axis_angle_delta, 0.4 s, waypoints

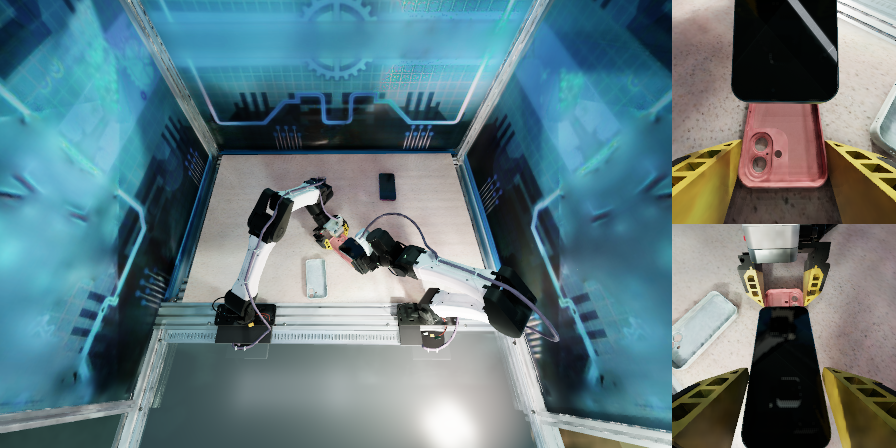R 192 -95 85, 43 43 -79, 71 -71 0, 71. L 282 -3 13, -51 -52 -68, -72 69 1, 74. Camera -191 -5 972, 50 1 -87, 0 -100 -1

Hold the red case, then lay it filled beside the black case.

right position: 0.7 0.9 0.0; rotation: 0.79 -0.61 0.04 2.8; gripper: 6.5
left position: 0.1 0.5 -0.8; rotation: 0.88 -0.47 -0.05 2.1; gripper: 3.2
